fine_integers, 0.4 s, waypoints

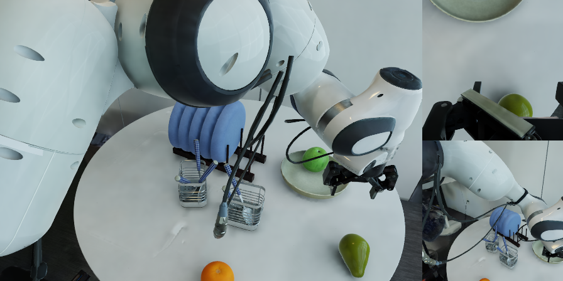R 641 -345 144, 19 0 -98, 24 -97 5, 87. Camera 10 -251 710, 73 33 -60, 41 -91 0
64118,-34467,14354,30742,3860,2998,8733

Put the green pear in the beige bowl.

58663,-37669,13029,30955,4576,857,8755
